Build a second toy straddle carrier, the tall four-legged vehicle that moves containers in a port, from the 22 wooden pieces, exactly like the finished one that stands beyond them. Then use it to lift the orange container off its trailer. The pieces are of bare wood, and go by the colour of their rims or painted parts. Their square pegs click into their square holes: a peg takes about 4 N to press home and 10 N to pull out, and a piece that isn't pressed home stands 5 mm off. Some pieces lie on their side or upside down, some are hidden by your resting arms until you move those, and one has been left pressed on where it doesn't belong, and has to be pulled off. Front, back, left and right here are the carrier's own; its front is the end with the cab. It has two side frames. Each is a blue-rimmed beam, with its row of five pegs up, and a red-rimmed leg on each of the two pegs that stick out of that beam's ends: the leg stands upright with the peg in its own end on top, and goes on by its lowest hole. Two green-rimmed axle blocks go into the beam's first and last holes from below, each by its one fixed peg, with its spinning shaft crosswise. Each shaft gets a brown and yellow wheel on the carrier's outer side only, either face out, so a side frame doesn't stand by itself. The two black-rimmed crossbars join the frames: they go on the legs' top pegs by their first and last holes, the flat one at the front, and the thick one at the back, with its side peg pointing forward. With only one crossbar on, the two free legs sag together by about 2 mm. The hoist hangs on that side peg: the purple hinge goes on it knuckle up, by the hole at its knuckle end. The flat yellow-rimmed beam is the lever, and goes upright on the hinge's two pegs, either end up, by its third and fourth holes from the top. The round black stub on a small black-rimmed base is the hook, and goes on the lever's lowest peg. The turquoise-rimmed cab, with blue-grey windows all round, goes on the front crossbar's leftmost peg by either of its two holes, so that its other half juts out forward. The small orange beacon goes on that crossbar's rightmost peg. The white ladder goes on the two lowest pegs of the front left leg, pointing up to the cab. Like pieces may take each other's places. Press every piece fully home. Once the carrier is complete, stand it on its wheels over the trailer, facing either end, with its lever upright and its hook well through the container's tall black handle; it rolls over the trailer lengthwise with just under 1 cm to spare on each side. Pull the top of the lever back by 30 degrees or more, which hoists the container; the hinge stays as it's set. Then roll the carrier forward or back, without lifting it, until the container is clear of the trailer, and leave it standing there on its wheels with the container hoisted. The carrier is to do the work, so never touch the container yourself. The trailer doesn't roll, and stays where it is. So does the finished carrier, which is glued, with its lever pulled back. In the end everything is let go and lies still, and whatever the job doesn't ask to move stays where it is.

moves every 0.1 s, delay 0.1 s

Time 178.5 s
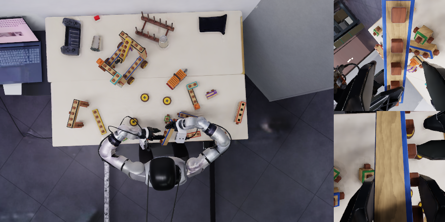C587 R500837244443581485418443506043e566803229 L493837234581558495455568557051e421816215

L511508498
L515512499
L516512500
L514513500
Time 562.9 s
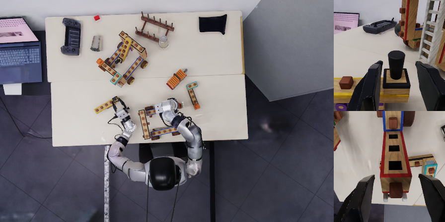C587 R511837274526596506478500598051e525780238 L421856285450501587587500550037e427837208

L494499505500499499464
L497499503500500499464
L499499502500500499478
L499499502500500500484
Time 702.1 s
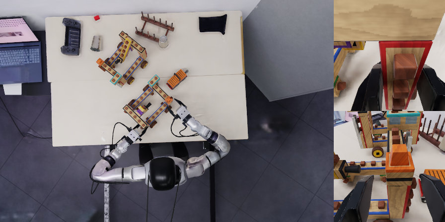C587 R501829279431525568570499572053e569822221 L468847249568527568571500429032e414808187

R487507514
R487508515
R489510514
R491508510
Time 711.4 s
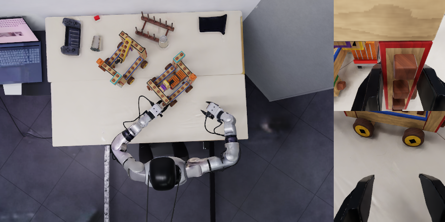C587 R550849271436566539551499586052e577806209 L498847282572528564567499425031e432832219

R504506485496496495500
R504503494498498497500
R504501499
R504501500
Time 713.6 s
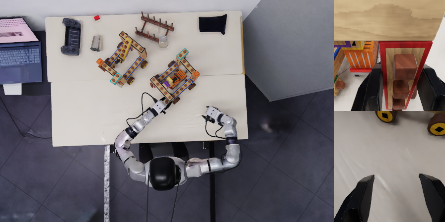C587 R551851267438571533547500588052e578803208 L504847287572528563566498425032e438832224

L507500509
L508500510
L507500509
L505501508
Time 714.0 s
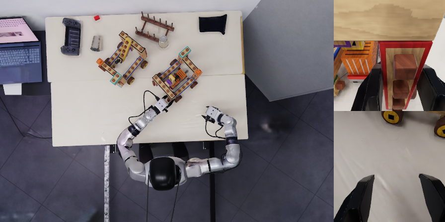C587 R551851267438571533547500588052e578803208 L506847289572528563566499425032e441832226

L504501506
L503500505
L501501504
L500501503
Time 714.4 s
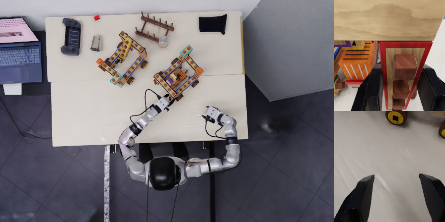C587 R551851267438571533547500588052e578803208 L508847291572528563566498425032e443832227

L500500502
hold
hold
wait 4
R495495513504503502460
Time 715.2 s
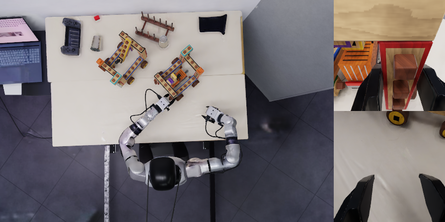C587 R551851267437571533547500588052e577804208 L508847291572528563566499425032e443832227

R490490525508505503460
R483482543514509505463
R480477554517511505482
R476472559517513507500
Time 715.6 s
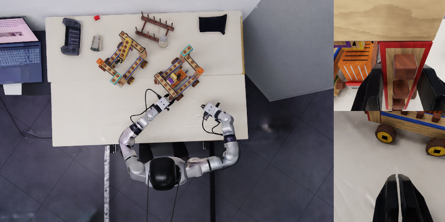C587 R543844283436558550555489583000e575809214 L508847291572528563566499425032e443832227

R477468558516515508500
R476465554514516510500
R474463551512516511500
R469460547509516513500
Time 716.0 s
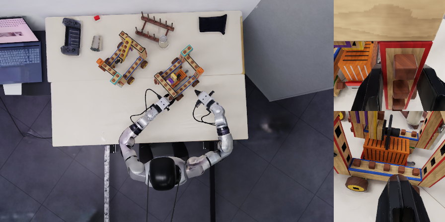C587 R532833302441540570571484569000e568814225 L508847291572528563566499425032e443832227

R465459544507516514500
R464464534503514514500
R465469527500512512500
R472478517498509509500
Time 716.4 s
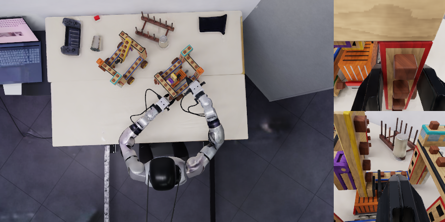C587 R519821314447529580582494556000e559814234 L508847291572528563566499425032e443832227

R478483512499506507500
R489489506500503504500
R493491502
R495492500
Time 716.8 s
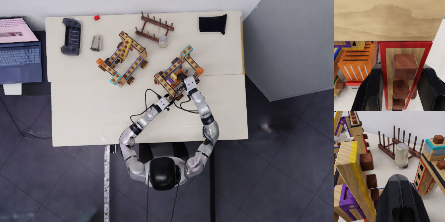C587 R516820316450528582585499552000e555814237 L508847291572528563566499425032e443832227

R494492499
R494492499
R493492499
R495494499
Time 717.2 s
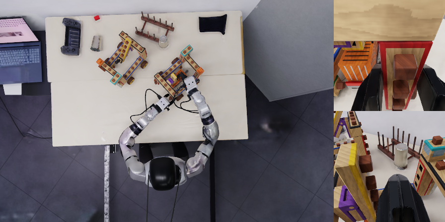C587 R515819316450527582585499552000e555814237 L508847291572528563566499425032e443832227

R497497500
R498499500
hold
hold
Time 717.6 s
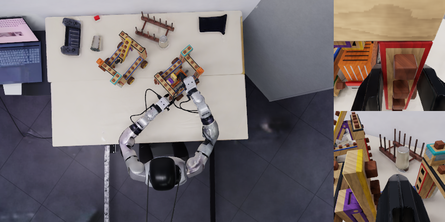C587 R515818316449527582585499553000e554814238 L508847291572528563566499425032e443832227

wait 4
R495505503
R490510506
R491506504
R497498501
R498493498
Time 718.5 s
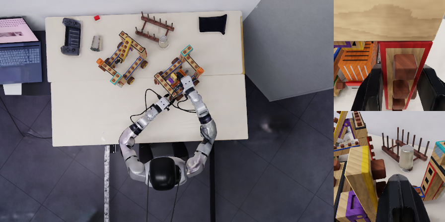C587 R511820317449527582585499553000e552814238 L508847291572528563566499425032e443832227

R496493497
R497493496
R496491496
R493490493 L498500498
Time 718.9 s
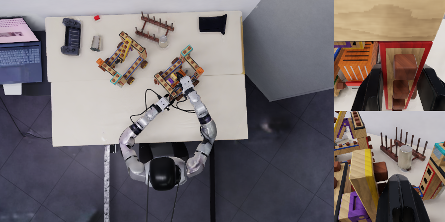C587 R510819316450528582585498552000e552814239 L508847291572528563566499425032e443832227

R490489492 L496501497
R488489490 L495500495
R489490489 L495500495
R487490488 L495500494
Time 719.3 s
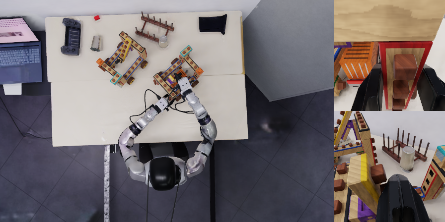C587 R508816314451527583586498552000e552814238 L507847290572528563566500425032e442832226

R486492487 L495500495
R488495489 L496500496
R488496490 L498500498
R488497491
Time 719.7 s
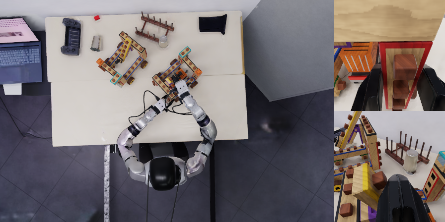C587 R504814311451527583586497551000e552814239 L505847289572528563566500425032e441832225

R489498491
R489498491
R490499491
R490499492
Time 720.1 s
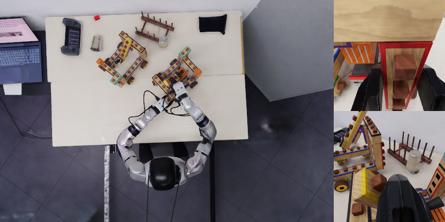C587 R502813309451527583586498551000e552814239 L505847289572528563566500425032e440832225

R490500491
R492500493
R493500494
R496500497
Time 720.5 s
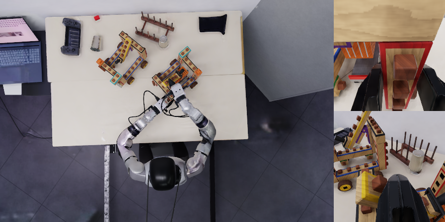C587 R500813307451527583586497551000e551815239 L505847289572528563566500425032e440832225

R496500497
R497500498
R497500498
R497500498
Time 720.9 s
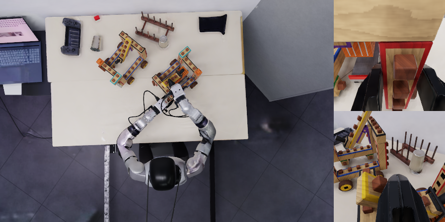C587 R500813307451526583586498552000e551815239 L505847289572528563566499425032e440832225

R498500498
R498500499
hold
hold
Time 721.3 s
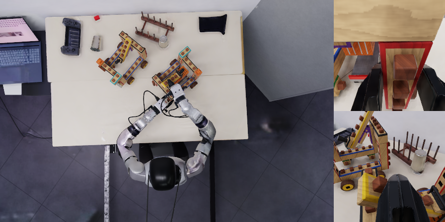C587 R499813306450526582585499553000e552815239 L505847289572528563566499425032e440832225

hold
R503498498
R505496495
R509493491
R514491490
R516492490
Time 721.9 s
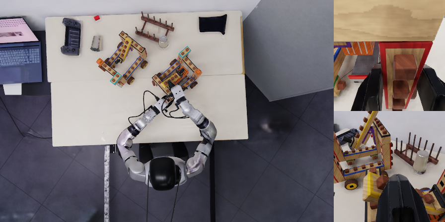C587 R501810303447526581584499555000e554814238 L505847289572528563566499425032e440832225

R516493492
R513495494
R511496497
R509499499
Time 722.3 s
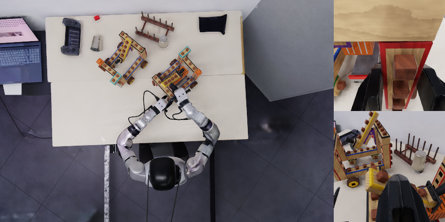C587 R503808300447526581583499555000e556814236 L505847289572528563566499425032e440832225

R508501501
R507502502
R508502503499503499500
R508502503499503499500
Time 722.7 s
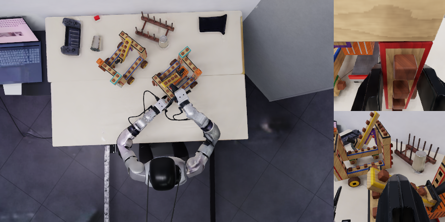C587 R503808300447526581583500555000e557814236 L505847289572528563566499425032e440832225

R508502503
R506501503
R504501502
R502501501
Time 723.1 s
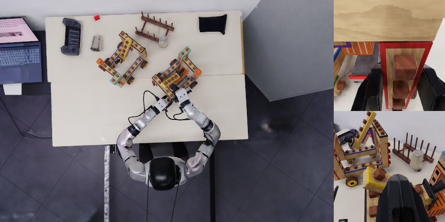C587 R505808300449526582584499553000e557813236 L505847289572528563566499425032e440832225

hold
hold
hold
L498501497
L495500495
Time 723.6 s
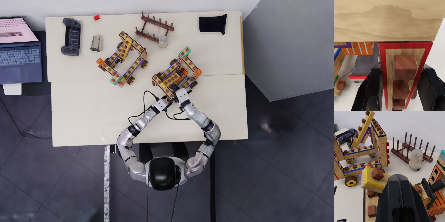C587 R505808300449527582585499553000e557813236 L505847288572528563566499425032e439832224

L491500491
L489500489
L488500488
L488500488
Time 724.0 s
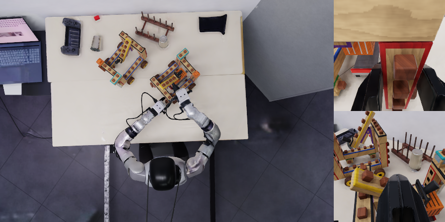C587 R505808300449527582585499553000e557813236 L501847285572528563566500425032e436832222

L488500488
L487500487
L487500487
L488500487
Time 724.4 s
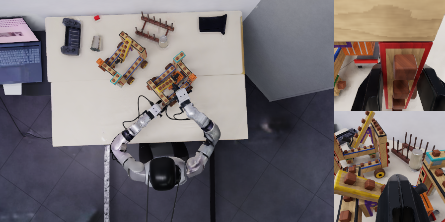C587 R505808300449527582585499553000e557813236 L496847281572528563566500425032e431832218

L488500488
L488501488
L488501488
L488501487
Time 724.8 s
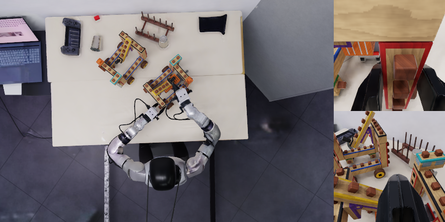C587 R505808300449527582585499553000e557813236 L492847277572528564566500425032e427831213

L488500487
L488500487500500500490
L488501487
L488501487
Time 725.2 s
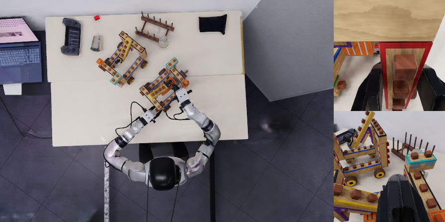C587 R505808300449527582585499553000e557813236 L487847272572528564567500425032e423829208

L488501487
L488501487
L487501487
L488501487
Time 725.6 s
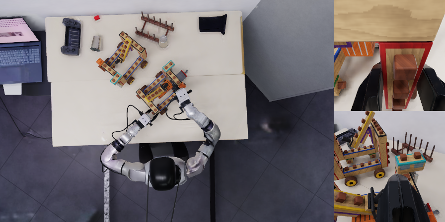C587 R505808300449527582585499553000e557813236 L482847268572527564567500425032e419827203

L488501487
L488501487
L489501488
L490501489
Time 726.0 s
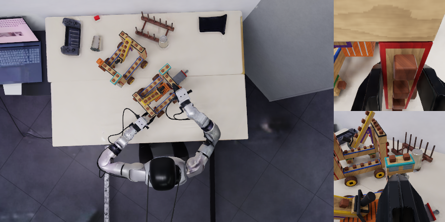C587 R505808300449527582585499553000e557813236 L478847264572527564567500426032e417824198

L492501492
L494501494
L497501496
L499501497
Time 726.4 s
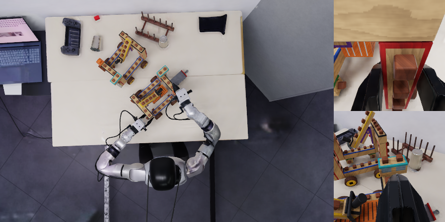C587 R505808300449527582585499553000e557813236 L475847262572527564567500425032e416821196

L500501498
hold
hold
hold
hold
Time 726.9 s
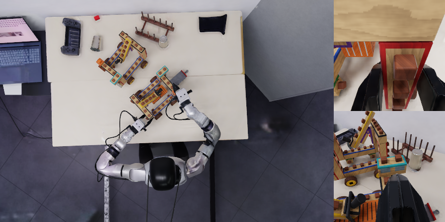C587 R505808300449527582585499553000e557813236 L475847262572527564567500426032e416821196

hold
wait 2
L500501500500501500521
L500501500500501500521
L500501500500501500517
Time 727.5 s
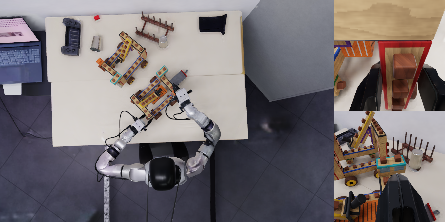C587 R505808300449527582585499553000e557813236 L475848261572528564566499425049e416821195

hold
hold
L500498501
L500498501
R500500500500500500540 L496497497
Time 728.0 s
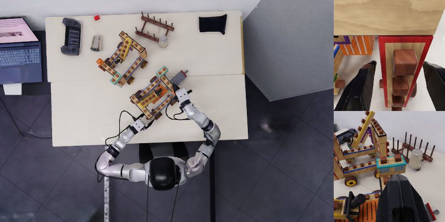C587 R505808300449527582585499553000e557813236 L475848262572528563566499425051e415820195

R500500500500500500540 L491496493
R500500500500500500539 L484493486
R500500500500500500520 L482487482
R500500500500500500507 L483486483
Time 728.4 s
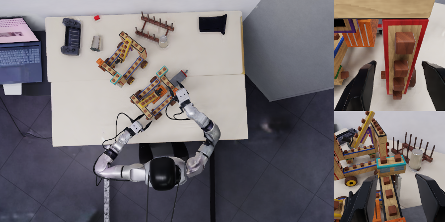C587 R505808300449527582585499553049e557813236 L468848256571530563567500425051e414813191

L487485485502501498500
L491487490502501498500
L493490493
L497493497
